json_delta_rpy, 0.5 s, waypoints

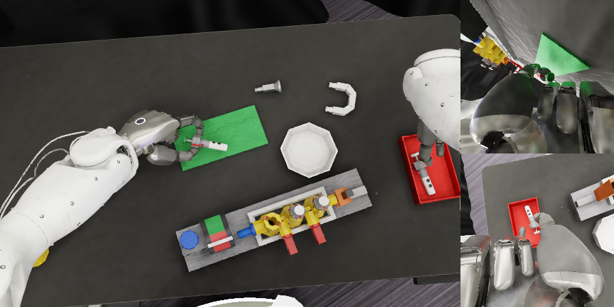R 414 -429 86, -77 -7 -64, -43 80 43, 35, tips -51 -76 200, -47 -118 198, -28 -76 99, -8 -78 92, 10 -84 81. L 503 54 44, -15 -63 -76, 97 -24 1, 25, tips -43 83 198, -42 118 199, -19 77 101, 2 79 94, 19 86 84. Camera 241 7 956, 25 -2 -97, -10 -100 0

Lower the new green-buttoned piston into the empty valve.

{"right": {"position": {"x": -0.1, "y": 0.1, "z": 0.1}, "grip": 0.39, "index": {"index_x": 0.1, "index_y": 0.3, "index_z": -0.1}}, "left": {"position": {"x": 3.6, "y": -28.0, "z": 6.3}, "rotation": {"roll": 0.5, "pitch": -0.6, "yaw": 1.6}, "grip": 0.00}}
